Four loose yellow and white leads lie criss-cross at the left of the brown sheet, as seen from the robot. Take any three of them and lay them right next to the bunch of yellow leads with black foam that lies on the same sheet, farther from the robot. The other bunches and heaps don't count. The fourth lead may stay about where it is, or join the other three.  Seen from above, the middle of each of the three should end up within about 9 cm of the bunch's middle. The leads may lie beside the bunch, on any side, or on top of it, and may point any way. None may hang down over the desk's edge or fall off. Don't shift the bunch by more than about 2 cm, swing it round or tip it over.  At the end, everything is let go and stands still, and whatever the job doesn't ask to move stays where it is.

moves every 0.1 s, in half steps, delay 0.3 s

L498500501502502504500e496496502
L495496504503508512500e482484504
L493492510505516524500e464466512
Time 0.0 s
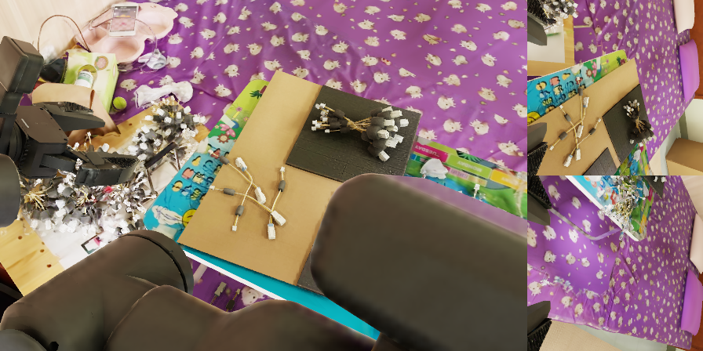C553 R643642274502560580600503495083e589630172 L453642373562559552565498424083e417649281

L496490515508524536500e449448519
L500490520510534546500e441432525
L509494520510544550500e439418535
L520498519508552556500e440406547
L532504516507558558500e449398561
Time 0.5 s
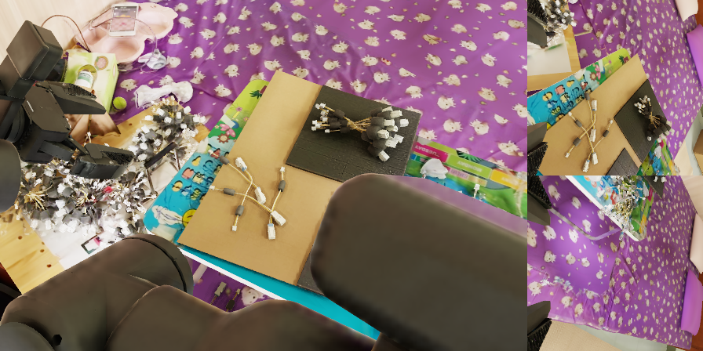C553 R643642274502560580600503495083e589630172 L453640376557568547552515416083e410642284

L547514511505566559500e461394573
L559526504502572556500e475396584
L568538495498576554500e492404592
L572550485497578550500e507414596
L573558473494578545500e520428596
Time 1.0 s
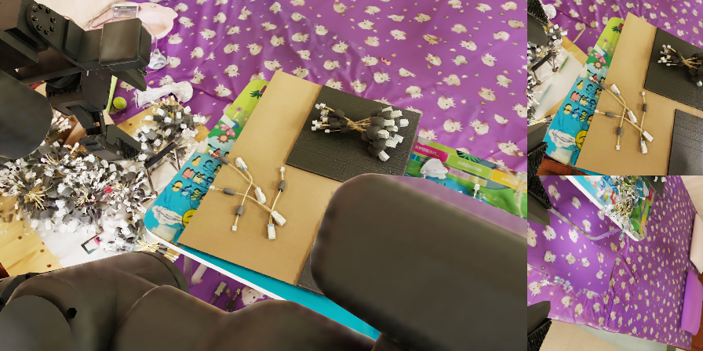C553 R643642274502560580600503495083e589630172 L461641380537589528491534406083e398618298

L569564464491574537500e531442591
L562562458488568532500e537458586
L552558456489560525500e541470576
L541550459489550520500e536482560
L527536468491536515500e529490544
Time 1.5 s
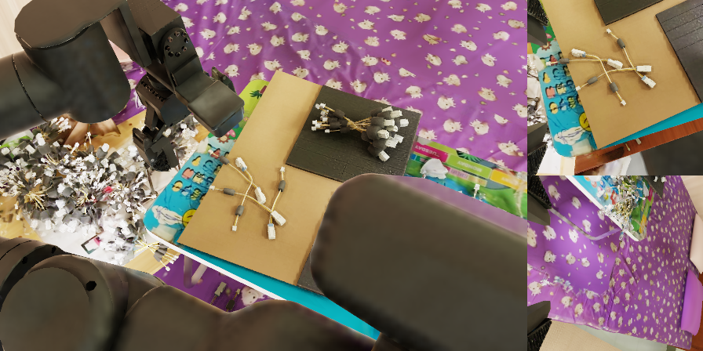C553 R643642274502560580600503495083e589630172 L479653375512599508424514437083e401600321

L516520482494520507500e518496525
L506508493499508503500e506498508
hold
hold
hold
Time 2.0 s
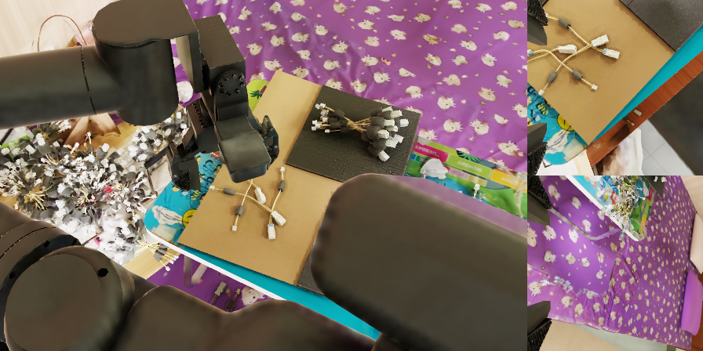C553 R643642274502560580600503495083e589630172 L487662367500600500406500465083e408596334

hold
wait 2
L504510500500514500486
L507520501500528500486
L506528499498532501474
L506528499498532501480
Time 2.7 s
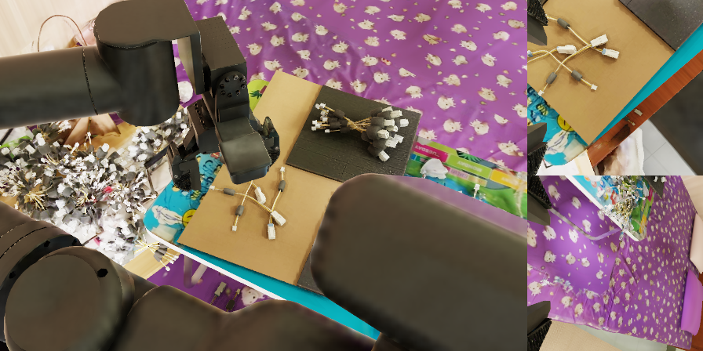C553 R643642274502560580600503495083e589630172 L488663367500600500405500467082e409595334

L505526502498534501473
L505526502500534500481
L505528502500532500476
L506528499498532501483
L506526499498534501489
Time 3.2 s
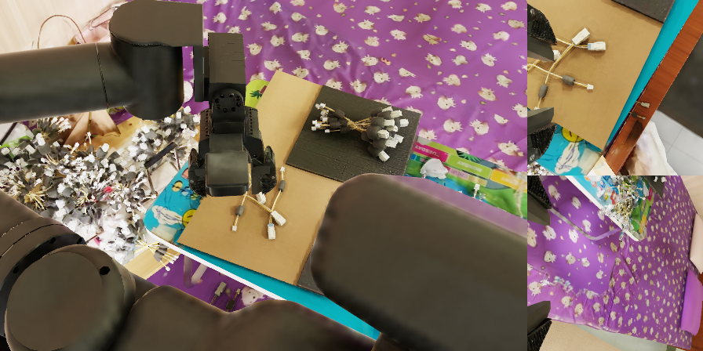C553 R643642274502560580600503495083e589630172 L490668367500600500400500497049e411595337

L504526500498534501500
L501528502500518500500
L498530501
L497518499
L499512498498500501492
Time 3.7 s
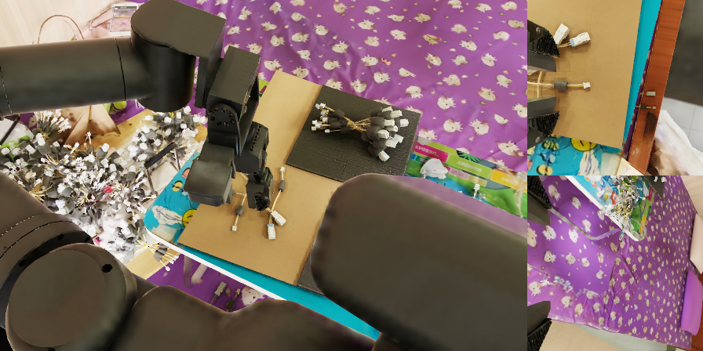C553 R643642274502560580600503495083e589630172 L492675367500600500403500526029e415595342

L500512500498500501492
L497510499499498503474
L497504499500498500477
L500502500500500500486
L499502498500500500491
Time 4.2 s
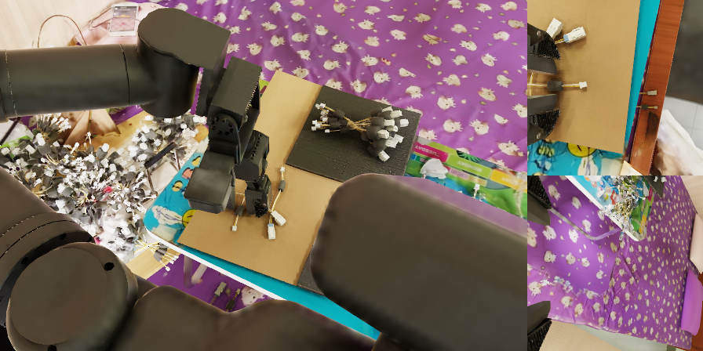C553 R643642274502560580600503495083e589630172 L492679367500600500404500527020e416596342

L499502498500500500491
L499502498500500500491
L499492498
L499482498
L501472502
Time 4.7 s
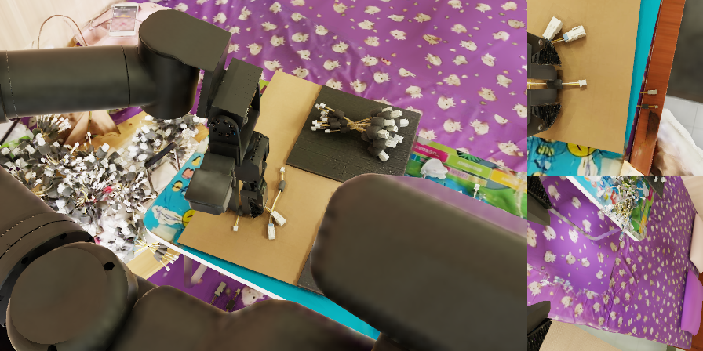C553 R643642274502560580600503495083e589630172 L492679367500600501404500527010e416596343

L502468504
L501466502
L501468502
L501480502
L501482502
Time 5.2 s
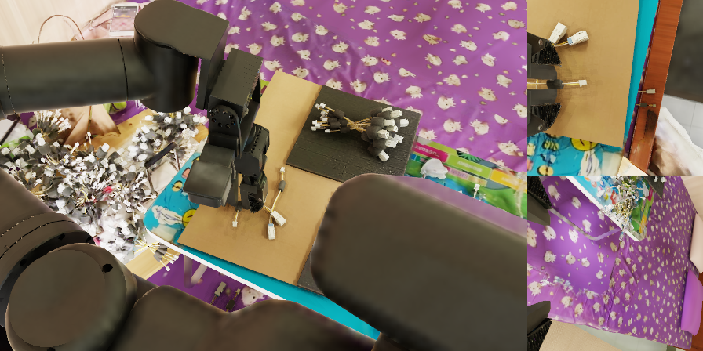C553 R643642274502560580600503495083e589630172 L492674367499600500404499527010e416595342

L500478500
L501482502
L501492502
hold
hold
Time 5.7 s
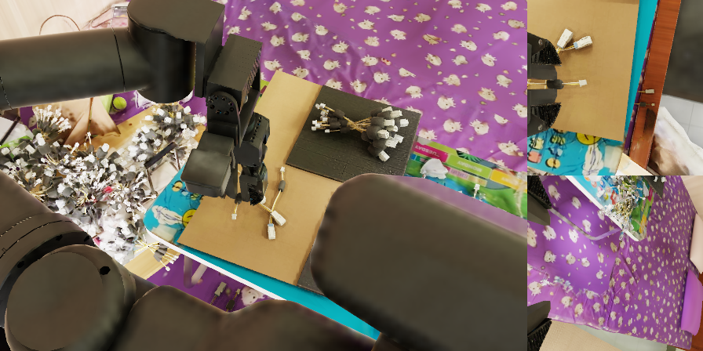C553 R643642274502560580600503495083e589630172 L492669367499600500404499527010e415594342

L503498501e500500500
L511498506499494498491e504500505
L524502509498488496491e511500510
L539504513500484496491e516500515
L550504517501482493491e520500519
L559504519502478490491e525502521
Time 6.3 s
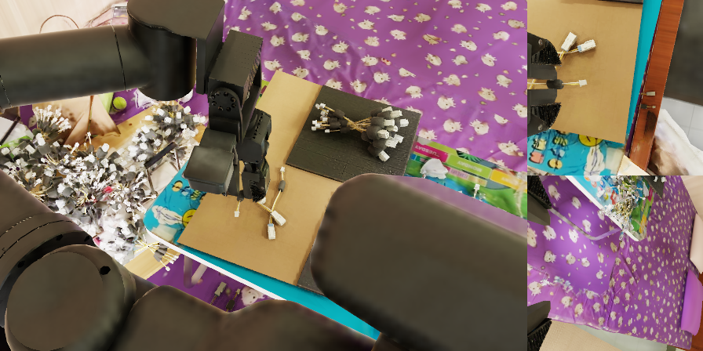C553 R643642274502560580600503495083e589630172 L493668368501600500403501524010e416594342

L565504523502474490491e529504524
L570506523502472490491e534506526
L575506525503470488491e537508527
L577504524502470486491e538510526
L580504525502470486491e541512527
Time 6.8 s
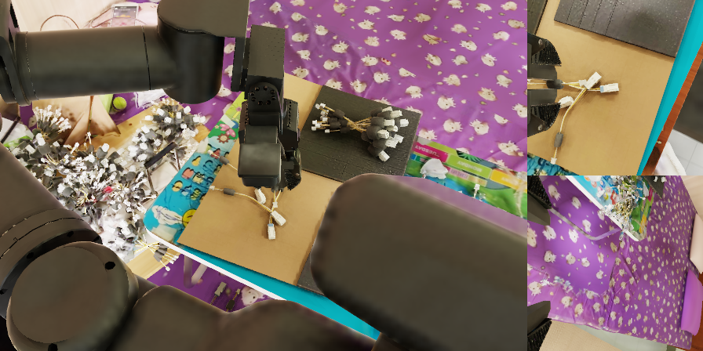C553 R643642274502560580600503495083e589630172 L507669373508600503400508504010e422595347

L575504525502468486491e543514526
L571504525502468486491e541516523
L565504523502470486491e540518521
L561504518500472487491e539518517
L551504516500472487491e536518516
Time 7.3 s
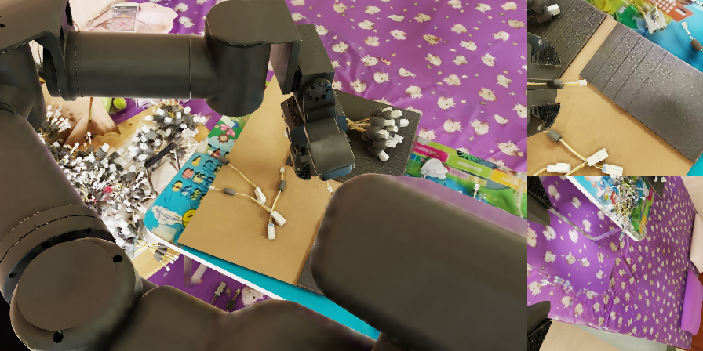C553 R643642274502560580600503495083e589630172 L527669381519598510405521475010e432597354

L544504515501474488491e532518512
L535504510500480491491e529518511
L529502506499484494491e526514508
L520502506500488496491e518512505
L513502505500492496491e511508504
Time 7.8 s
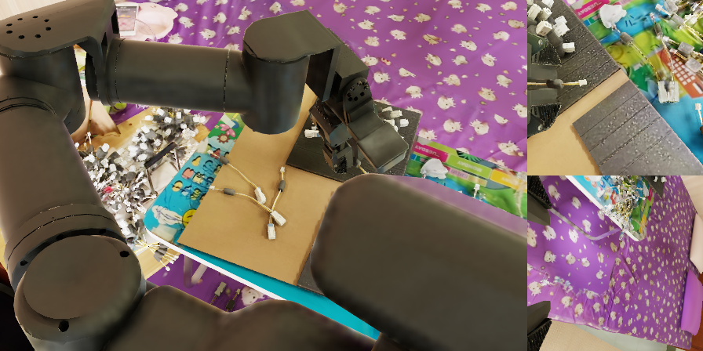C553 R643642274502560580600503495083e589630172 L540670386526595517417531453010e440601358

L505502502e503504501
hold
hold
hold
hold
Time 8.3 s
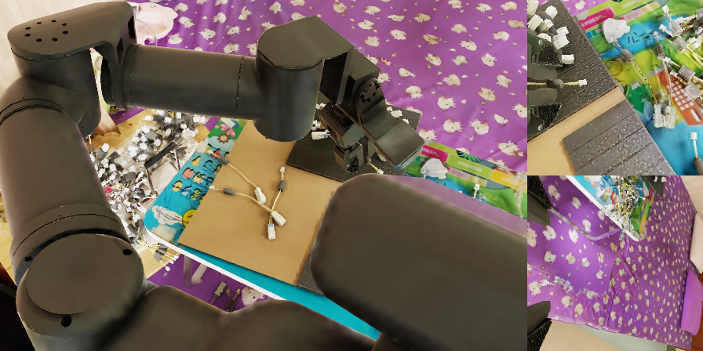C553 R643642274502560580600503495083e589630172 L543670387528594519422534447010e444603359

L503512501
L506522504
L504528505
L503528503
L501518502
L499512503
L500512504
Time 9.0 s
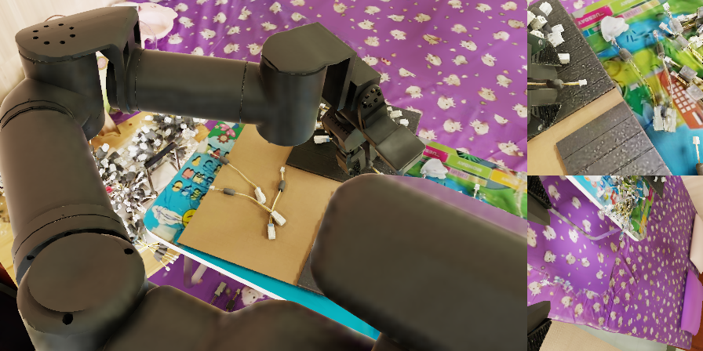C553 R643642274502560580600503495083e589630172 L545673388529594519423535447010e445605359

L499510503501500502514
L497508499499500503511
L497506499499500503508
L498504501
hold
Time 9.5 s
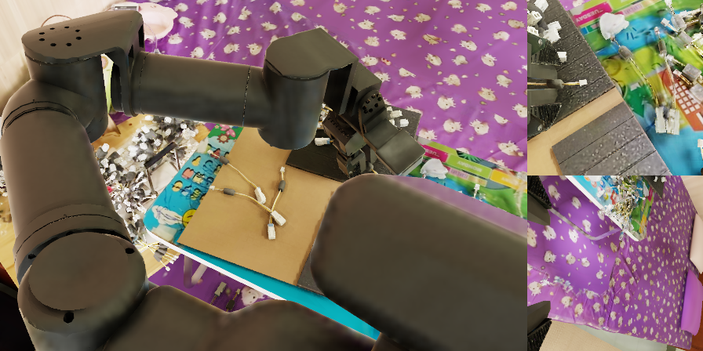C553 R643642274502560580600503495083e589630172 L545675388529594520423535447014e445605359

hold
L496502502
L496492500
L496482500
L495472498501500497509
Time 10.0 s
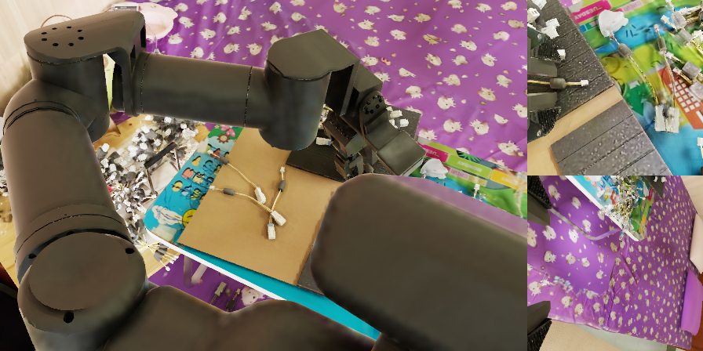C553 R643642274502560580600503495083e589630172 L545676388528594519422534447019e446605359

L493468499501500497509
L492468497500500500507
L496478500
L498482501
L496484500
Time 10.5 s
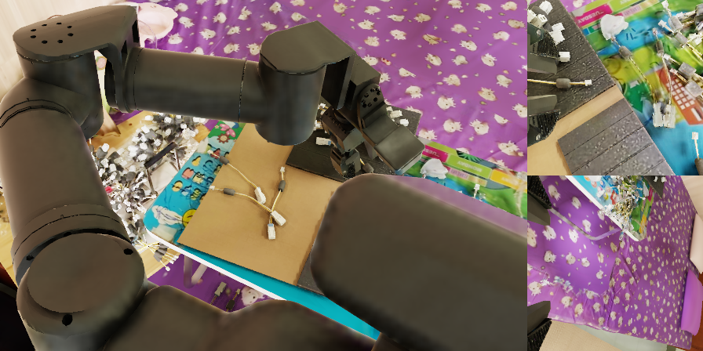C553 R643642274502560580600503495083e589630172 L544671387528594519422534447026e444604359

L497486499
L498492501
hold
hold
hold
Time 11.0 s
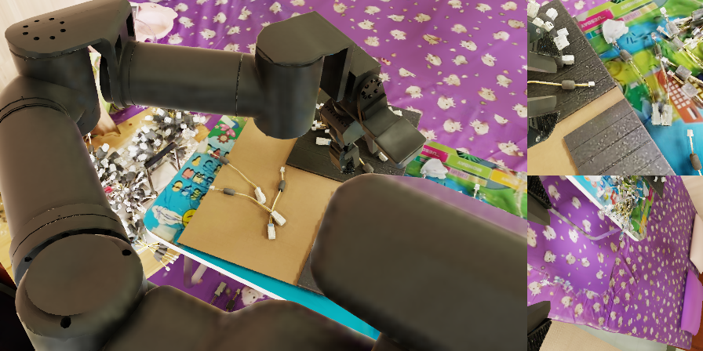C553 R643642274502560580600503495083e589630172 L543668387528594519422534447028e442602359

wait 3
L474504510498496505500e488494497
L401510534494486516500e455480483
L318514555487474528500e418466465
L266508552479464532500e399462447
L266502528474462525500e397470435
L303500502473466519500e414484436
L378500492483478510500e447494456
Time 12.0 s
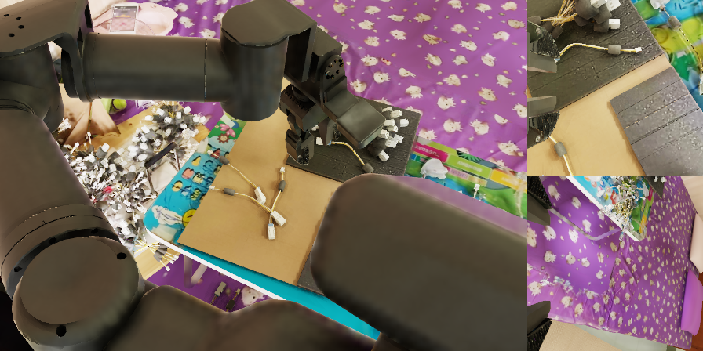C553 R643642274502560580600503495083e589630172 L518669393513598514426519436028e433598354

L452500496493492503500e478498481
L491500500
L500502500
hold
hold
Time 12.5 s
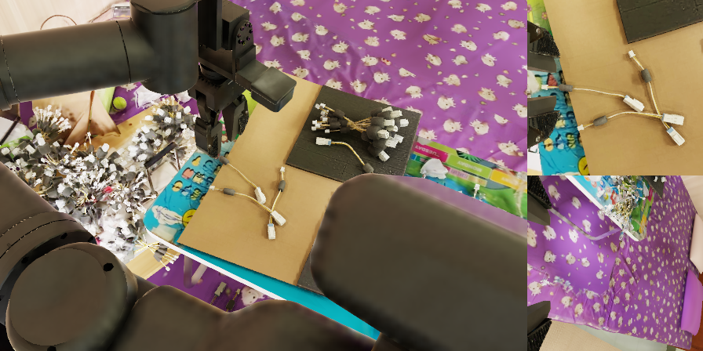C553 R643642274502560580600503495083e589630172 L484669394500600500439500421028e417595343

L498514501500506500500
L496526500500512500500
L491534500500512500500
L491532500498510501500
L493530499
L496530500
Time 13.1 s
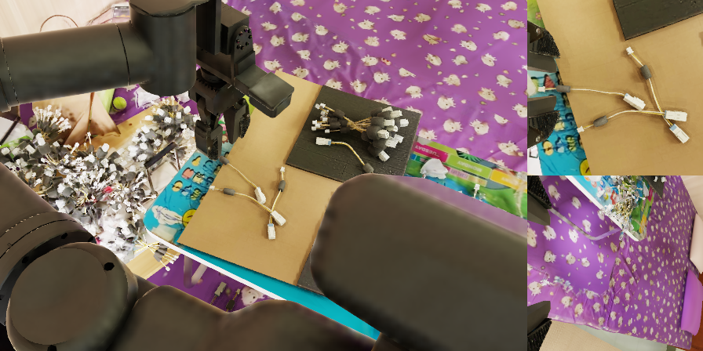C553 R643642274502560580600503495083e589630172 L484672394500600500434500425028e417595343

L499520498
L499516498500500500493
L498514501500500500493
L497512497501500502474
L497506499501500502477
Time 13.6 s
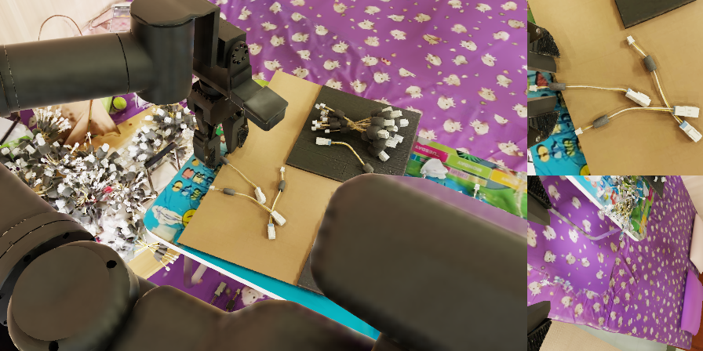C553 R643642274502560580600503495083e589630172 L484677394500600500432500427027e417596343

L499504498500502500486
L499504498498500501493
L497504499498500501493
L497504499500500500493
L497494499
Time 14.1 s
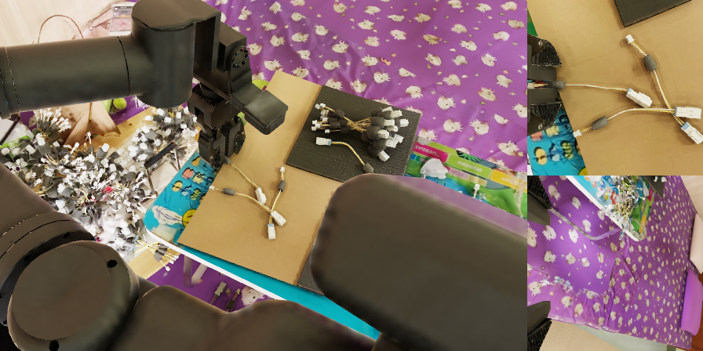C553 R643642274502560580600503495083e589630172 L484679394500600500432500427009e417596343

L497484499
L498474501
L501468502
L501468502
L502468504
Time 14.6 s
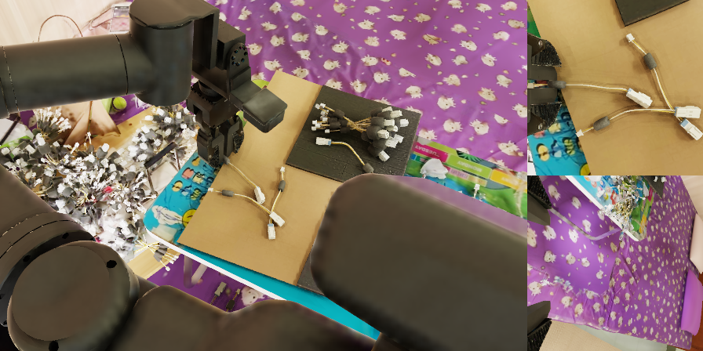C553 R643642274502560580600503495083e589630172 L483677394500600500432500427009e417596343

L501482502
L503484501
L500480500
L501484502
L501494502
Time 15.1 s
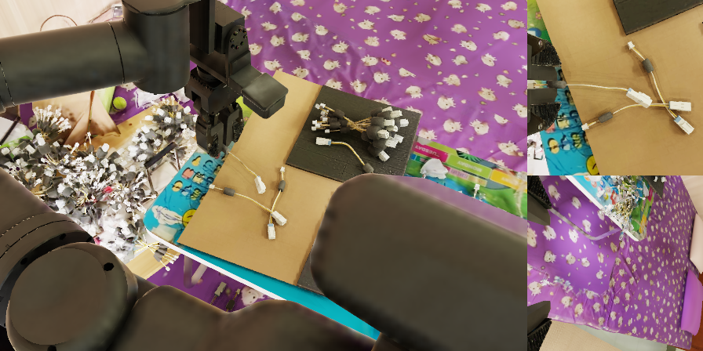C553 R643642274502560580600503495083e589630172 L483670394500600500431500427009e416595342

hold
hold
L506500504e504500505
L527500510505494496493e511498510
L554504517508488490493e523498520
L576506522511486486493e532498527
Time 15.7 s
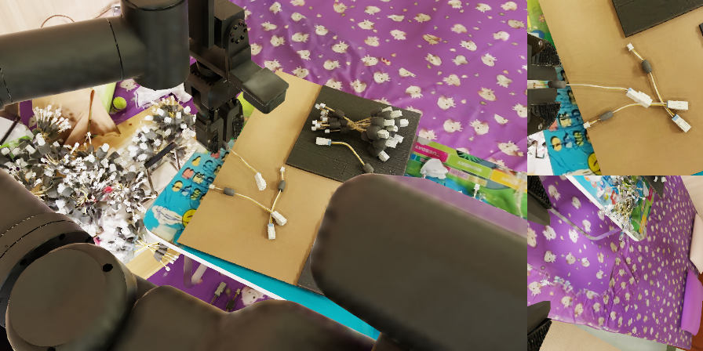C553 R643642274502560580600503495083e589630172 L484668394500600500432500427009e416594343

L585508527514484487493e540500534
L589506527517482485493e547502536
L586506524518482487493e549502535
L575508520517482490493e550504532
L563506517516484492493e548506528
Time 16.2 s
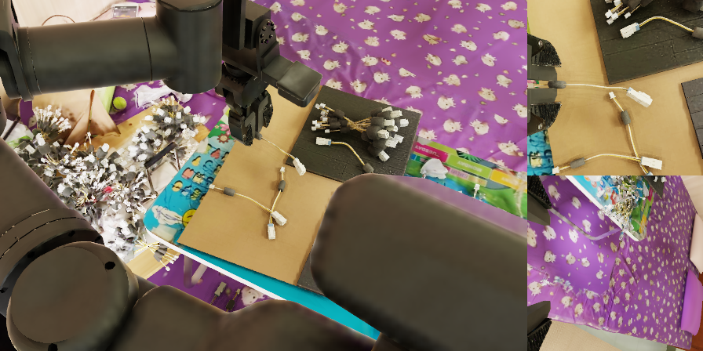C553 R643642274502560580600503495083e589630172 L499669401510599512443515419009e423594348

L549506511515486495493e541506523
L536504506512490497493e533506518
L522504501505496497493e520504511
L509502500e509502505
hold
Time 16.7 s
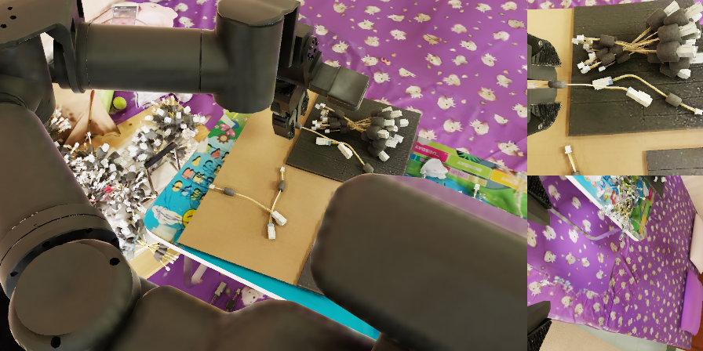C553 R643642274502560580600503495083e589630172 L515670406515595529458533415009e434595355

hold
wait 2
L501514502
L500524504
L497528503
L495526504
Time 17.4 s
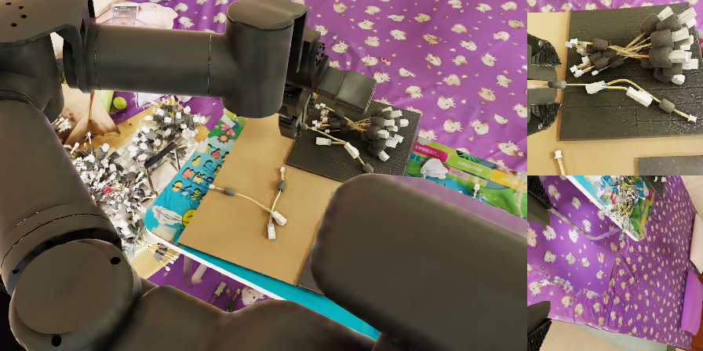C553 R643642274502560580600503495083e589630172 L517670407515594531459534415009e436596356

L496516502
L498512501
L501512502
L500510500501500502514
L499506498498500501512
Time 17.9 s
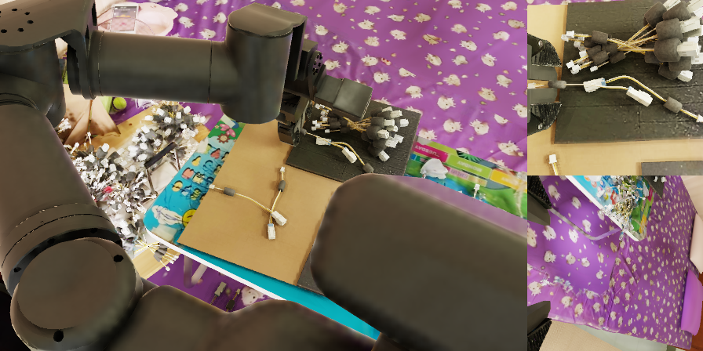C553 R643642274502560580600503495083e589630172 L517675408515594531459534415009e436597356

L499504498498500501510
hold
hold
hold
hold
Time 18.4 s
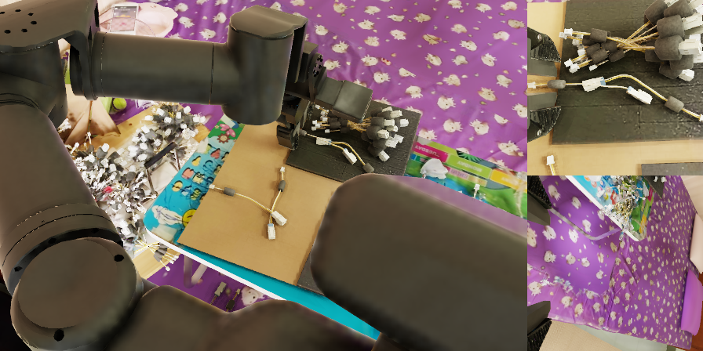C553 R643642274502560580600503495083e589630172 L517676408515594531459534415019e436598356

hold
L497492499
L496482495
L497472495502500499509
L496470495502500499509
L497468495502500499507
L497478499
L499482498
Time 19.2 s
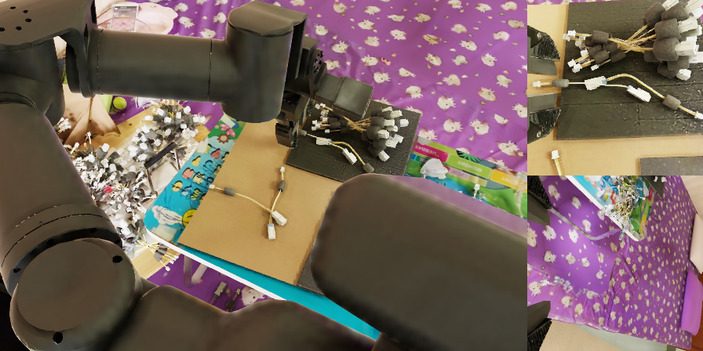C553 R643642274502560580600503495083e589630172 L516673406515594530459534415023e436597356

L497484499
L500486500
L501492502
L501496502
L501496502
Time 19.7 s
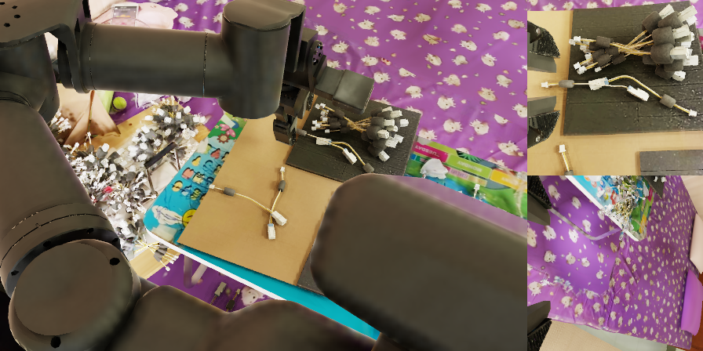C553 R643642274502560580600503495083e589630172 L516669405515594530459534415028e434595356

L501496502
L501496502
L501496502
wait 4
L480502485495498503500e491498495
L430508448480490509500e465494481
L380512406465480516500e439494464
L364510376459476517500e427496452
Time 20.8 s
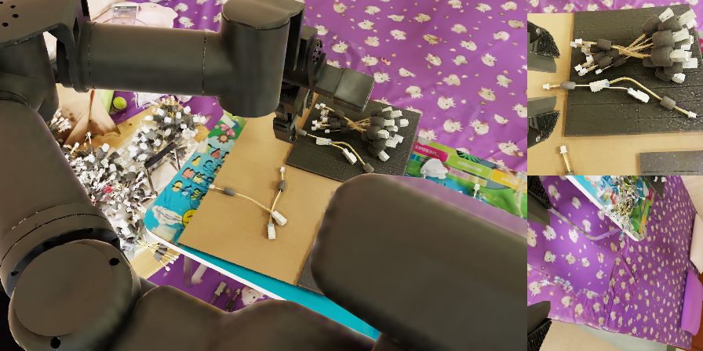C553 R643642274502560580600503495083e589630172 L515668405515594530459534415028e433595355

L384504373462480513500e433500449
L425502409473486508500e455502464
L469502461488494503500e482500484
L494502492
hold
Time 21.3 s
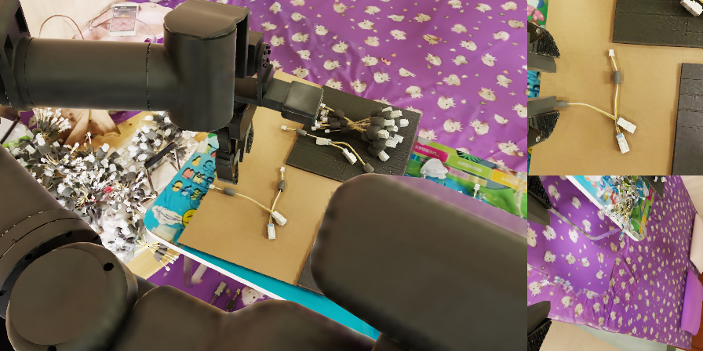C553 R643642274502560580600503495083e589630172 L489669380501600503471503404028e420594346

hold
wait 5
L500512500
L497524499
L496530495
L497528497
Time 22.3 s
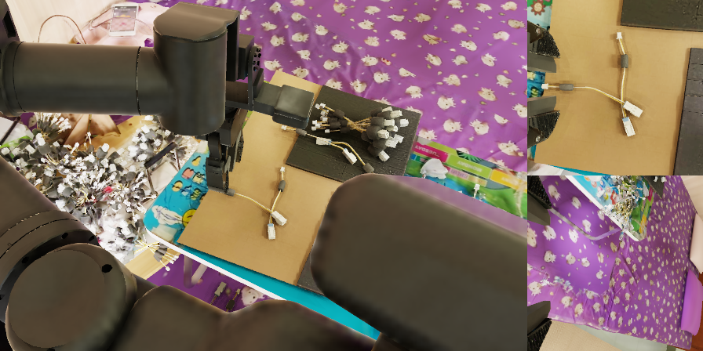C553 R643642274502560580600503495083e589630172 L486670377500600500473500404028e418594344

L497528497
L497528497
L498518496
L499512498500500500493
L500512500500500500493
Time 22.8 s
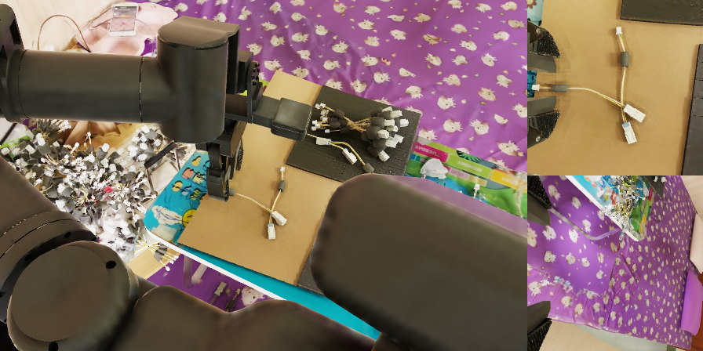C553 R643642274502560580600503495083e589630172 L486676377500600500473500404028e418595345

L499508498500500500474
L499504498500500500477
L501502497500500500486
L501502497498500501493
L499502498498500501493
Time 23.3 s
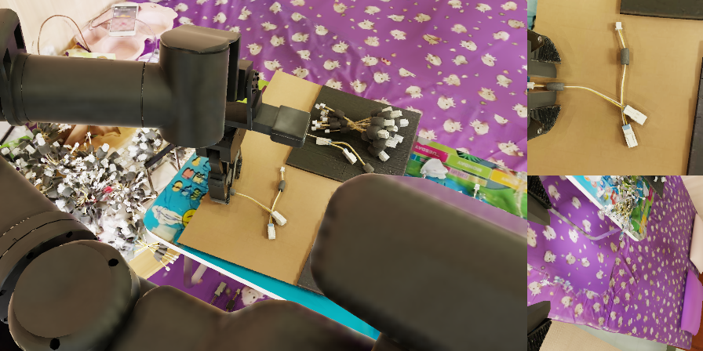C553 R643642274502560580600503495083e589630172 L486679377500600500473500404012e419596345

L499500498500500500493
L499490498
L499480498
L498472501
L498470501
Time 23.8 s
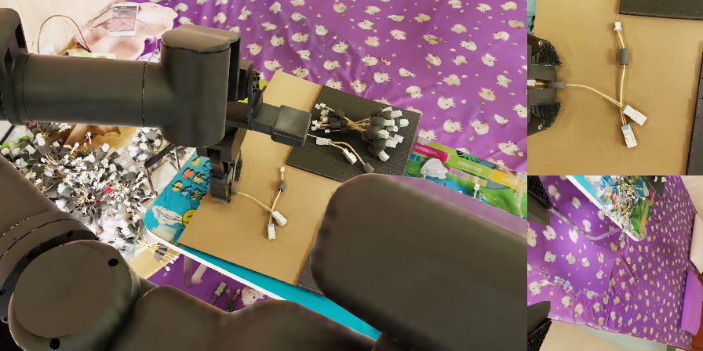C553 R643642274502560580600503495083e589630172 L486679377500600500473500404009e419596345

L499470503
L499470503
L498472501
L498474501
L498484501
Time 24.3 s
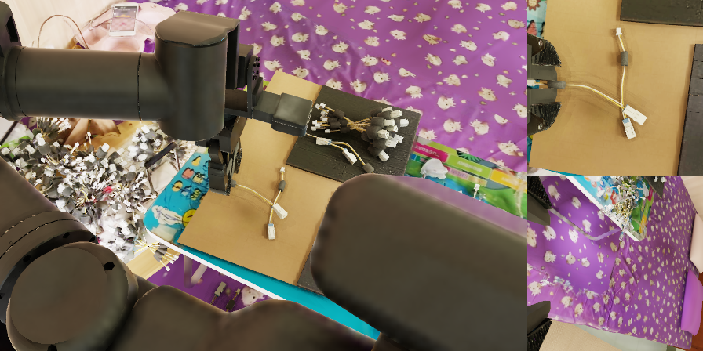C553 R643642274502560580600503495083e589630172 L486672377500600500473500404009e418594344

L498494501
hold
hold
L503500503e504500505
L517502514504500498493e515496513
